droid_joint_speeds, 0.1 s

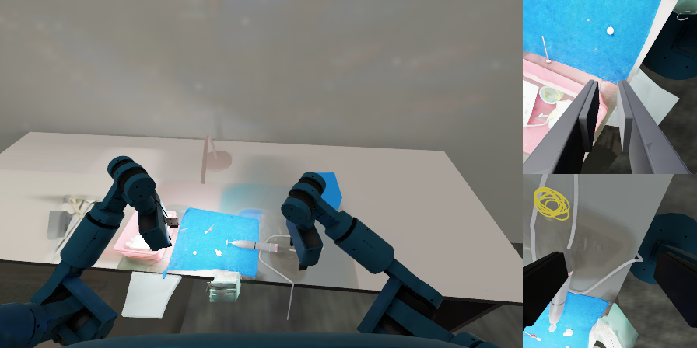R joints 138 -107 41 75 28 -116 -43, 432 -108 94, 1 0 -100, -97 -22 -1, 72. L joints -116 -91 125 -106 -20 124 25, 467 284 114, 2 -5 -100, -94 -35 0, 15. Torso joints 317. Base. Camera 61 -1 770, 73 0 -69, 0 -100 -1

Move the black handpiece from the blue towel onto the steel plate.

[0.00, 0.00, 0.00, 0.00, 0.00, 0.00, 0.00, 0.00, 0.00, 0.00, 0.00, 0.00, 0.00, 0.00, 0.00, 0.81, 0.000, 0.046, -0.005, 0.00]
